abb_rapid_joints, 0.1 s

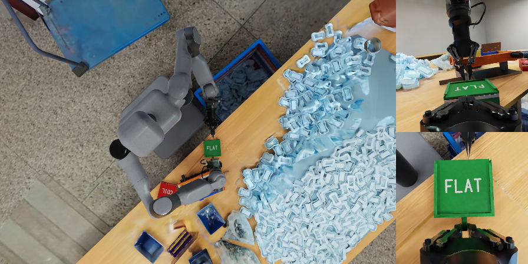R joints -138 -80 89 85 37 -6 -59, 400 79 23, -20 16 -97, 63 78 0, 9. L joints -64 47 145 -118 -25 -27 19, 306 169 39, 77 -63 -10, -64 -76 -8, 0. Camera 153 167 2011, 3 -2 -100, 69 72 1
T_ROB_R: MoveAbsJ [-138.4,-79.6,88.7,84.6,36.5,-6.4,-59.5], vmax, fine, tool0;
T_ROB_R: g_MoveTo 9.0;
T_ROB_L: MoveAbsJ [-63.6,47.1,145.0,-118.1,-24.9,-26.9,19.0], vmax, fine, tool0;
T_ROB_L: g_MoveTo 0.0;

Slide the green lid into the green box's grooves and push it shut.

T_ROB_R: MoveAbsJ [-138.3,-79.5,88.6,84.4,36.4,-6.3,-59.5], vmax, fine, tool0;
T_ROB_R: g_MoveTo 0.0;
T_ROB_L: MoveAbsJ [-64.6,47.1,143.5,-117.0,-26.7,-26.3,20.7], vmax, fine, tool0;
